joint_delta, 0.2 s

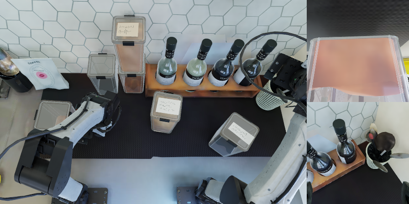R joints -30 84 120 -76 0 0, 297 -401 423, 66 -38 -64, -50 -87 0, 98. L joints -20 97 57 -67 -46 65, 253 266 94, 6 74 -67, -100 5 -4, 92. Camera 5 -6 881, 41 -4 -91, -1 -100 4

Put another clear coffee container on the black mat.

L517542499534519494476
